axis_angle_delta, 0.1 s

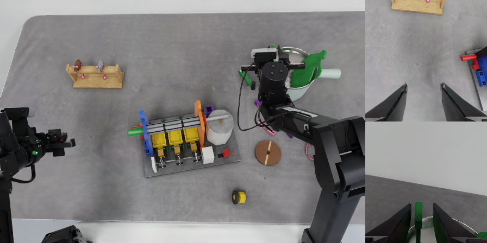R 557 -236 157, 96 -21 -17, -16 -94 30, 22. L 251 332 214, 59 -9 -80, 2 -99 12, 33. Camera -1 2 866, 41 4 -91, 2 -100 -3

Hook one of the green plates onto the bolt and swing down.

right position: 0.1 0.2 -0.2; rotation: 0.10 0.50 0.86 0.9; gripper: 1.8
left position: 0.0 0.0 0.0; rotation: 0.95 0.30 -0.04 0.1; gripper: 3.4
